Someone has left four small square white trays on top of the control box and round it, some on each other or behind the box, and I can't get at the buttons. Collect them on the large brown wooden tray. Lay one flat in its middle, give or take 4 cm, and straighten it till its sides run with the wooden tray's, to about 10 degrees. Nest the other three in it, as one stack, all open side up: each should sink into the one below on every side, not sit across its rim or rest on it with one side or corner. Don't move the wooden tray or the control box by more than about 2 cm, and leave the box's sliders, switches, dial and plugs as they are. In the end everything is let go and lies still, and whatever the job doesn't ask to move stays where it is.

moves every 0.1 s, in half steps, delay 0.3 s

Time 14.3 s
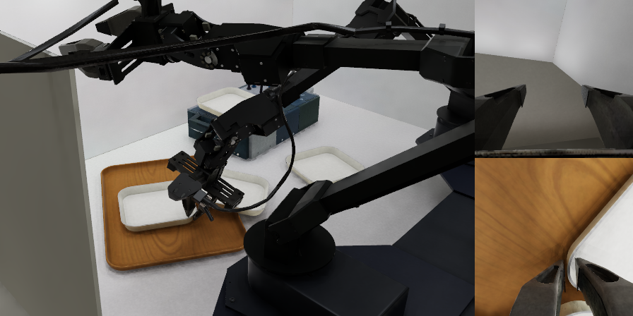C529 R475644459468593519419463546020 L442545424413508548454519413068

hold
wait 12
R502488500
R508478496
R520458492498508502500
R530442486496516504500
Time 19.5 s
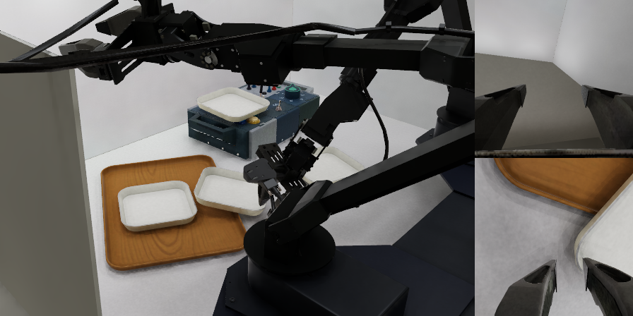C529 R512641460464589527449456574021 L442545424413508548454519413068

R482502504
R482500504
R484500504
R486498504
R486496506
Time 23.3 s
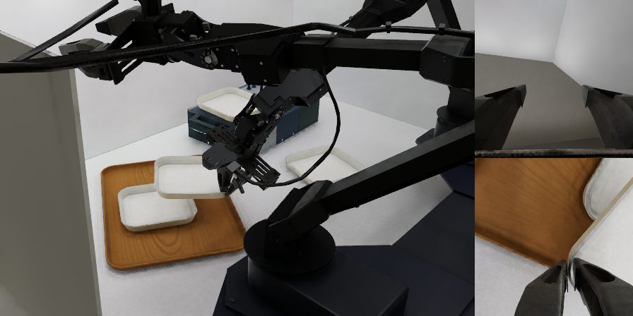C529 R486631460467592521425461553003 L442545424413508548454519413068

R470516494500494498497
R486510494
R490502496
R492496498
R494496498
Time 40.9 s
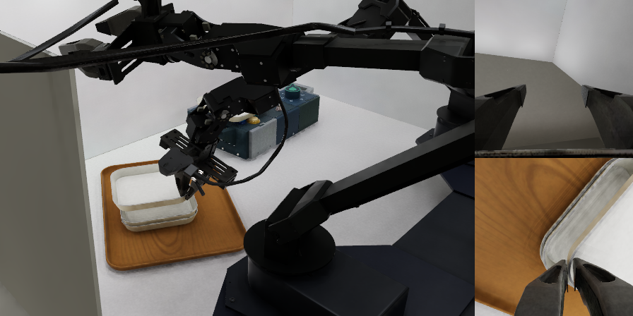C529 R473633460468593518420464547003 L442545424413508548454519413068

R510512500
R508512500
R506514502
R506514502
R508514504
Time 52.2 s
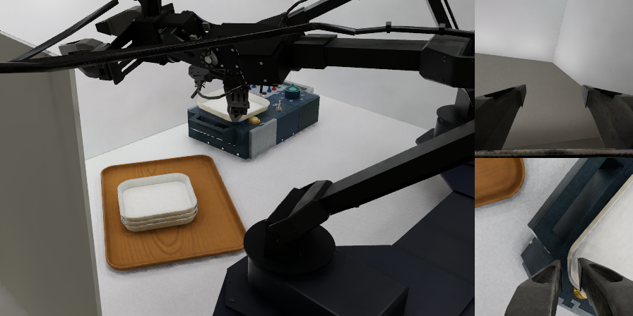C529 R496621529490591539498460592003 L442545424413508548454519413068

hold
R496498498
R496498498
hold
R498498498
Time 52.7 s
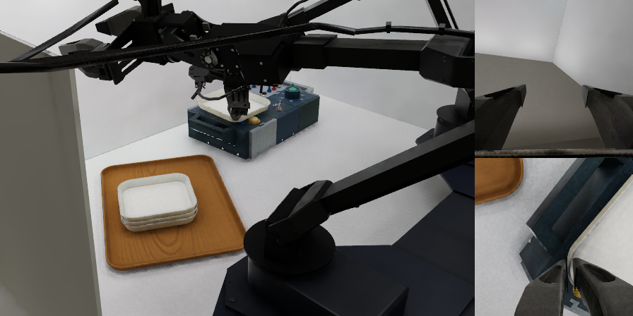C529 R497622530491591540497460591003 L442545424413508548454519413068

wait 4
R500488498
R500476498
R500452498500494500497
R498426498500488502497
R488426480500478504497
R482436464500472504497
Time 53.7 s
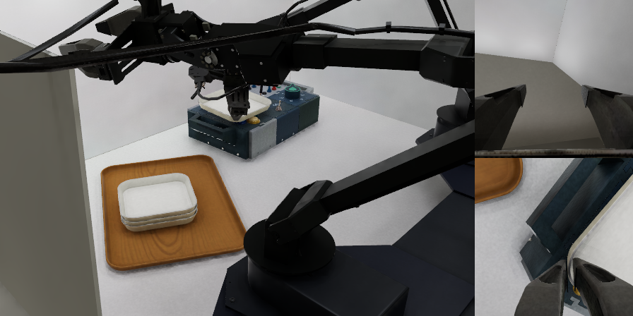C529 R498621529494592540497460592003 L442545424413508548454519413068

R470468426500464502497
R459490398500460502497
R451506370500452502497
R447518356500446500497
R447528350498444496497
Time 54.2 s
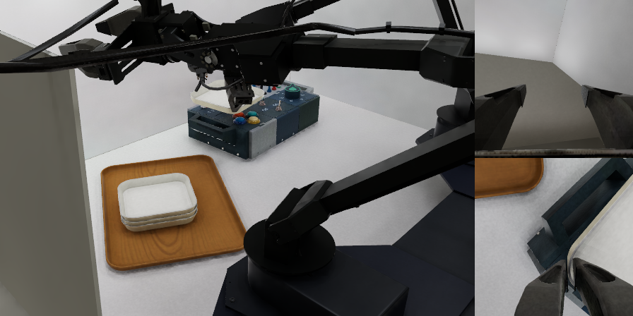C529 R494613519486592537478461589003 L442545424413508548454519413068

R447530352498446496497
R447532354498446498497
R447530354498446498497
R449526364500450498497
R453522374500454498497
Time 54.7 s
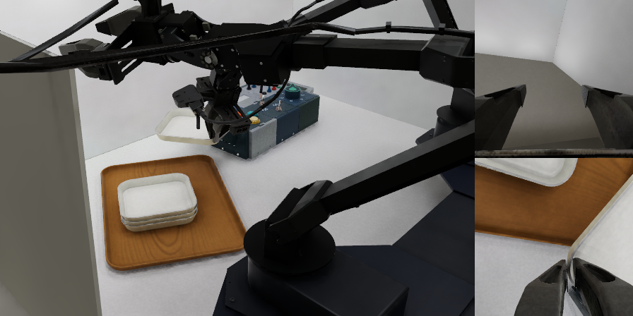C529 R483620487476593528443463573003 L442545424413508548454519413068

R465518402498464498497
R472514426498472500497
R482512458498484502497
R488512482500492502497
R492502492
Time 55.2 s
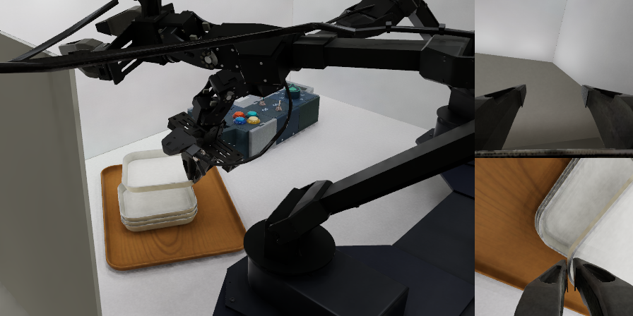C529 R475627462471594519421465551003 L442545424413508548454519413068

R492496496
R492490496
R494490496
R494488498
R496488498
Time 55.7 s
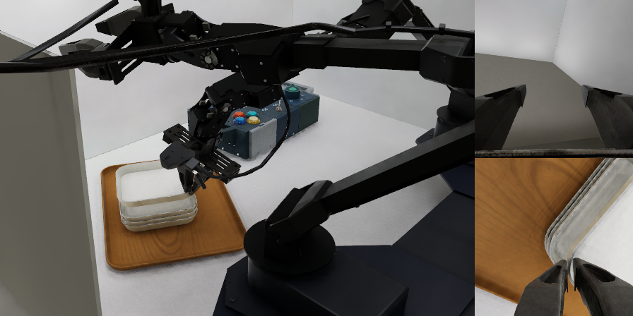C529 R474630460471594518420466550003 L442545424413508548454519413068

R496488498
R496490498
R498492498
R498492498
R498492498
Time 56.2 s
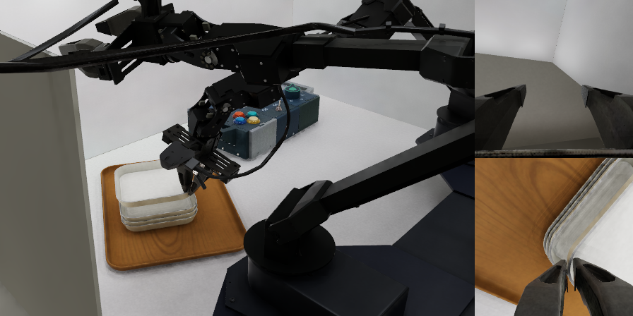C529 R474630460470594518420465549003 L442545424413508548454519413068

R498492500
R498494500
R498494500
R498494500
R498494500
R498494500
R498496500
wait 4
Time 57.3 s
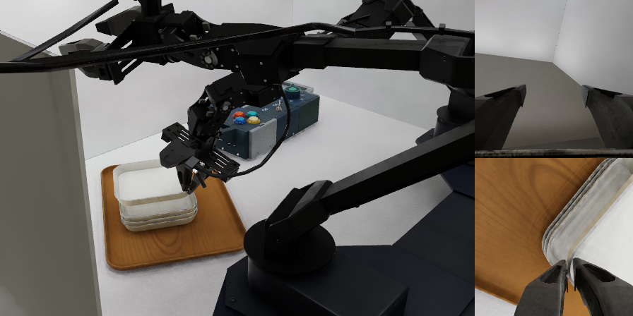C529 R473629459469594517420465548003 L442545424413508548454519413068

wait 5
R504506500
R506514500
R508516498
R512518498
R514520498500498498497
R512520496
R510516498
R510516500
R508514500
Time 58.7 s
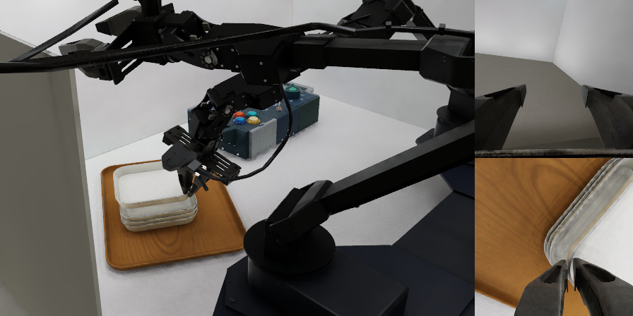C529 R474631459468593517420464547003 L442545424413508548454519413068

R508514498
R510514500
R510514500
R508512500
R508512498
R506508498
R506508500
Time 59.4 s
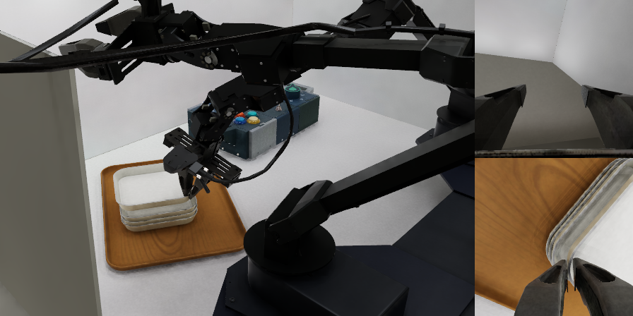C529 R474632459468593517419464547003 L442545424413508548454519413068

R504506500
R502506500
R500504500
hold
hold
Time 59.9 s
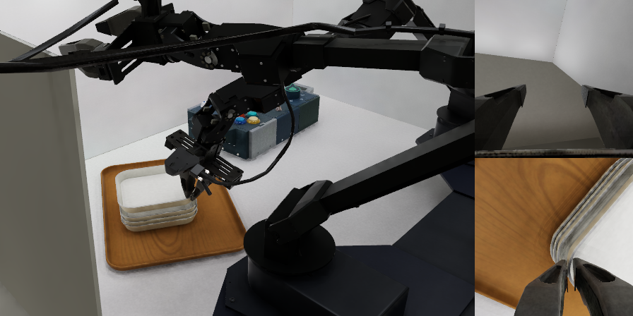C529 R475632459469594517419465547003 L442545424413508548454519413068

R500508500
R500514500
R500516500
R502520500
R504522502
R504522502
R504520502
R504516502
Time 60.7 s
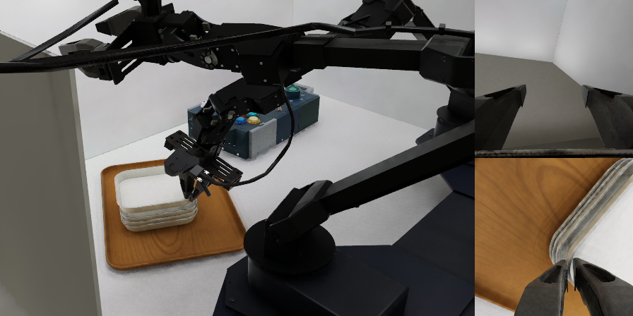C529 R474633459468593516420464547003 L442545424413508548454519413068

R504514502
R504514502
R504514502
R504510502
R502506502
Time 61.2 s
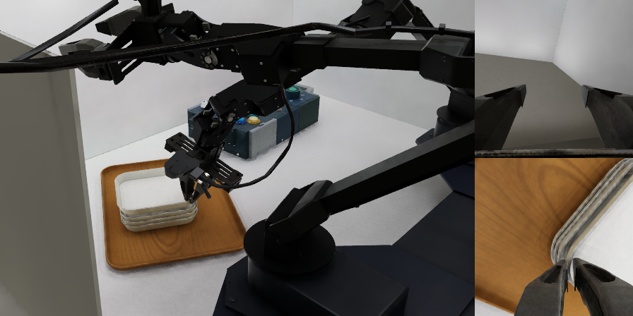C529 R475634459468593516420464547003 L442545424413508548454519413068

hold
hold
hold
R500500500500500500519
R500500500500500500519
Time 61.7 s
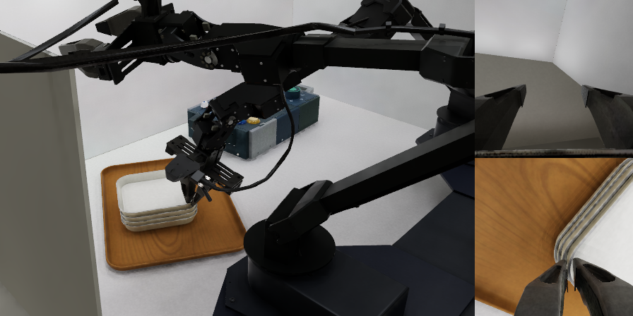C529 R475635459469593517419465547003 L442545424413508548454519413068

R500500500502502498514
hold
R498496498
R494494496
R496496496
R498498498
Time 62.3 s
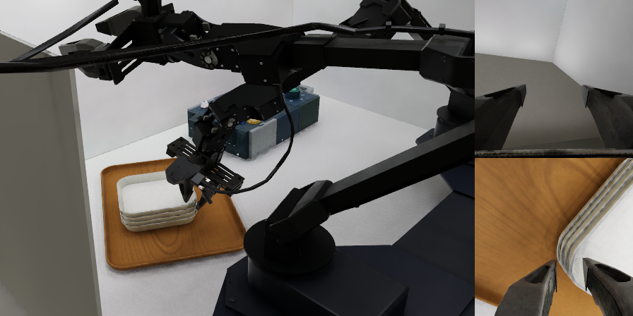C529 R476636459470594518419465547021 L442545424413508548454519413068

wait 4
R502490498
R506480496
R514454494
R520428490
R540404498
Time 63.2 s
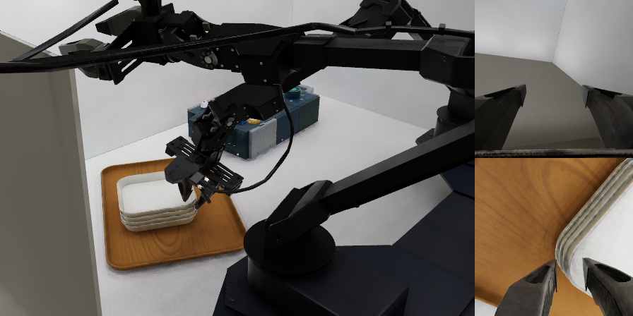C529 R476636459470594518419465547021 L442545424413508548454519413068

R556396510
R562406522
R558418526
R546442520
R534462516
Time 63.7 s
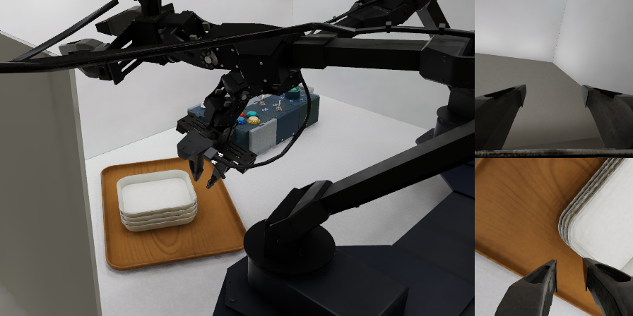C529 R484620459470594518419465547021 L442545424413508548454519413068

R520478510
R512488508
R508492506
R506494504
R506494504
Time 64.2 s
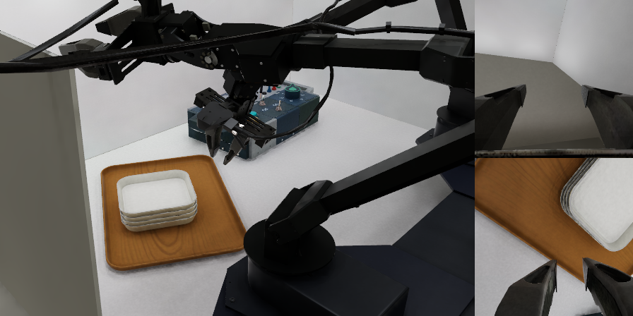C529 R489612461469593518419464547021 L442545424413508548454519413068

R504494504
R504496504
R502498504
hold
hold
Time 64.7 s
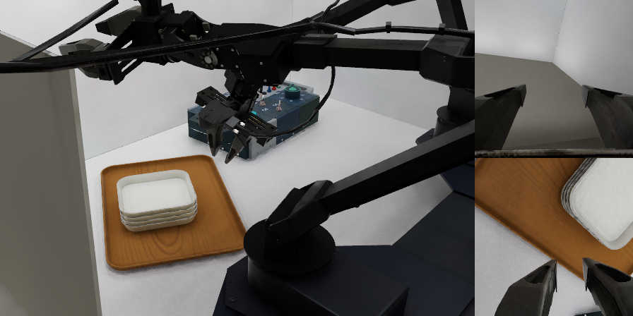C529 R490612461470594518419465547021 L442545424413508548454519413068

hold
hold
hold
hold
hold
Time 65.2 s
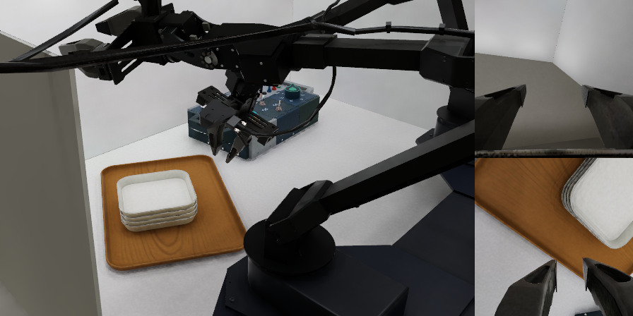C529 R490612461470594518419465547021 L442545424413508548454519413068

hold
hold
hold
hold
hold
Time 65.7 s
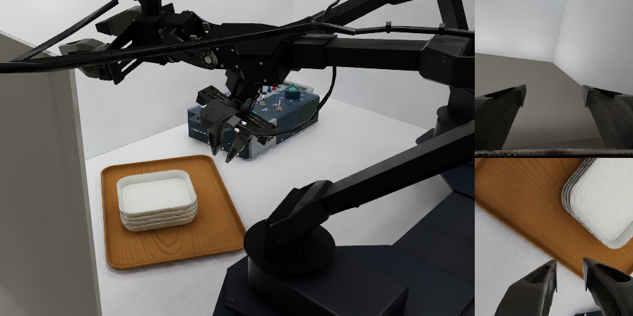C529 R490611461469594518419465547021 L442545424413508548454519413068

hold
hold
hold
hold
hold
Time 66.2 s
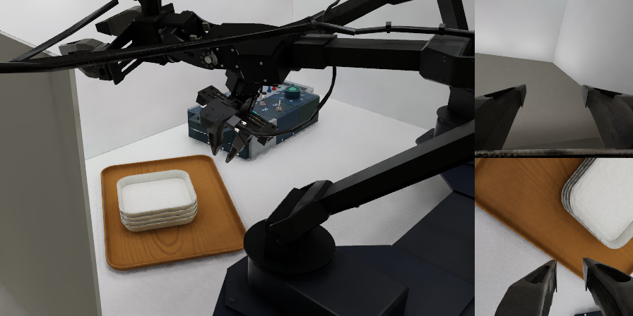C529 R490611461469594518419465547021 L442545424413508548454519413068

done
